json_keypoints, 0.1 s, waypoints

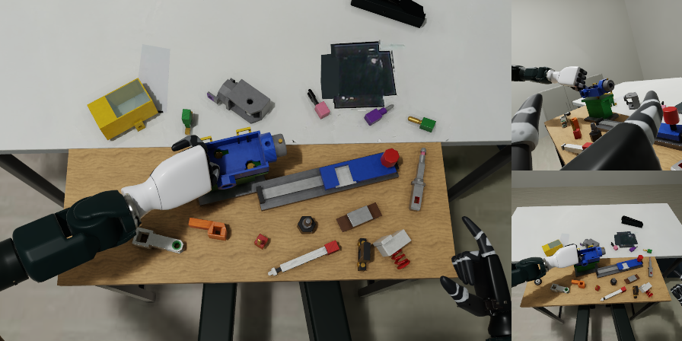R 316 -270 163, 51 80 31, 86 -43 -27, 98, tips 13 37 187, 33 150 185, 7 87 132, -14 98 127, -34 112 121. L 466 143 119, 57 -17 -81, 18 -93 33, 3, tips 12 109 176, 2 126 192, 15 94 146, 37 102 140, 57 114 131. Camera 180 39 1017, 29 0 -96, 1 -100 0
{"right": {"points": [255.6, -366.3, 125.0, 265.7, -244.3, 178.8, 367.0, -295.4, 146.4], "thumb": [13.4, 36.6, 186.7], "index": [33.4, 150.1, 185.0], "middle": [7.1, 87.2, 131.6], "ring": [-14.4, 98.2, 126.8], "little": [-33.8, 112.1, 120.9]}, "left": {"points": [398.3, 163.2, 215.7, 468.4, 131.9, 122.7, 464.1, 153.2, 115.2], "thumb": [12.2, 109.2, 175.9], "index": [1.7, 126.0, 192.4], "middle": [15.2, 94.1, 146.0], "ring": [37.0, 101.9, 139.6], "little": [57.1, 113.6, 131.4]}}

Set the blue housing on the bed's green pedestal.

{"left": {"points": [398.2, 164.2, 222.5, 465.7, 134.3, 127.4, 461.9, 152.9, 120.9], "thumb": [12.0, 108.4, 176.7], "index": [1.7, 126.7, 192.7]}}
